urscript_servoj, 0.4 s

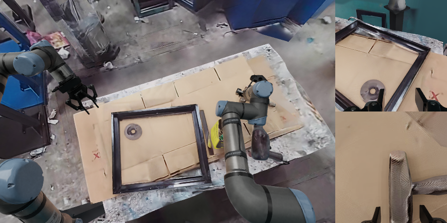R joints -84 -142 -60 -50 84 19, 885 -457 52, 30 -7 -95, -24 -97 0, 56. L joints -74 -121 -63 -130 63 154, 566 281 265, -47 -60 -64, -79 61 1, 45. Camera 352 -117 1098, 32 7 -95, 22 -98 0
servoj([-1.4706, -2.4824, -1.0539, -0.8784, 1.4696, 0.3268]) # right
rq_move(91) # right
servoj([-1.2914, -2.1050, -1.1047, -2.2655, 1.0995, 2.6881]) # left
rq_move(123) # left

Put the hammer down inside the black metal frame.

servoj([-1.4739, -2.5080, -1.0527, -0.8546, 1.4703, 0.3236]) # right
rq_move(92) # right
rq_move(122) # left
